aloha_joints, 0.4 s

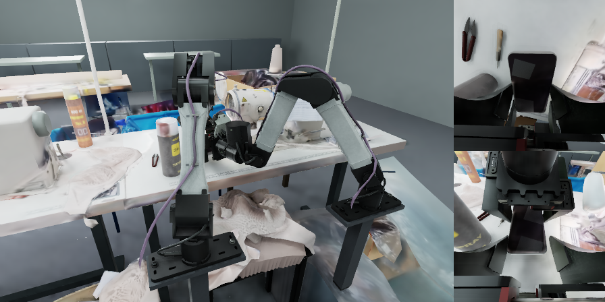R joints 50 127 56 66 33 2, 410 92 62, 96 28 -9, 28 -96 3, 86. L joints -20 126 105 -48 -16 -34, 465 112 69, 42 14 -90, 30 -96 -1, 76. Camera -394 322 480, 83 -31 -46, -35 -94 0
[-0.343, 2.190, 1.824, -0.831, -0.277, -0.590, 0.88, 0.868, 2.217, 0.969, 1.146, 0.584, 0.030, 0.99]

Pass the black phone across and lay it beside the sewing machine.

[-0.329, 2.236, 1.879, -0.847, -0.245, -0.533, 0.41, 0.948, 2.009, 0.721, 1.119, 0.678, 0.085, 1.00]
